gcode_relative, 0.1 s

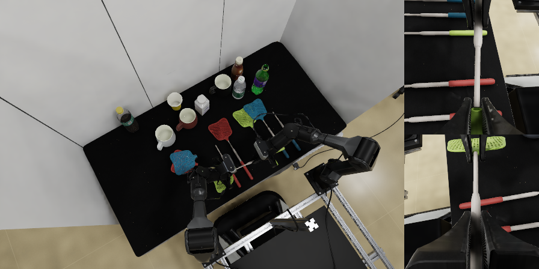R 199 -46 172, -5 72 -70, 97 -12 -20, 8. L 208 54 154, -13 -70 -71, -99 8 10, 9. Camera 85 254 1362, 26 -13 -96, -49 -87 -1

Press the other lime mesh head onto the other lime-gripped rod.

T1 G91 G1 X0.0 Y0.0 Z0.0 A0.0 B0.0 C0.0 S0.0
T2 G91 G1 X-0.2 Y0.5 Z-0.2 A0.0 B0.0 C0.0 S0.0
